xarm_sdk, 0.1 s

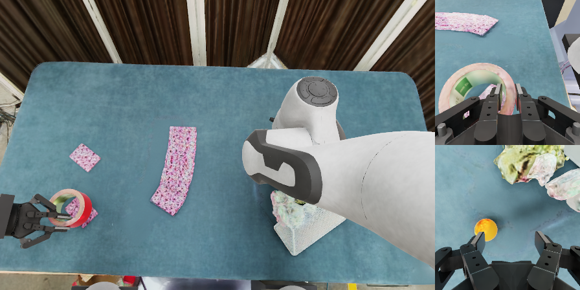R 419 -209 106, 2 0 -100, -93 38 -2, 68. L 215 359 82, 1 -71 -71, -100 0 0, 18. Camera 154 -39 846, 35 0 -94, 2 -100 1
right.set_servo_cartesian([418.8, -209.2, 105.9, -179.0, 0.3, -112.3])
right.set_gripper_position(677)
left.set_servo_cartesian([215.1, 359.4, 82.1, -179.7, -45.1, -89.9])
left.set_gripper_position(184)

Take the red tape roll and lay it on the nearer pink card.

right.set_servo_cartesian([450.3, -214.6, 87.8, -180.4, -0.1, -112.4])
right.set_gripper_position(679)
left.set_servo_cartesian([215.3, 359.4, 82.4, -179.7, -45.1, -89.8])
left.set_gripper_position(0)
